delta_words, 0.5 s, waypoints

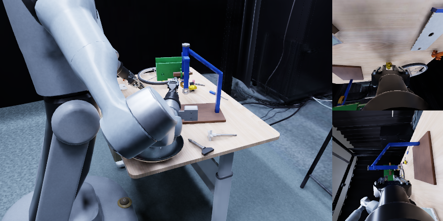R 33 445 1008, 12 -4 99, 0 100 4, 26. L -108 594 1261, 63 71 32, -37 -8 92, 27. Camera 628, 0 49 87, 100 1 0

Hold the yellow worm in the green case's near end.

R right 0 tipaway 0 close 1 L down 6 tipaway 0 close 11
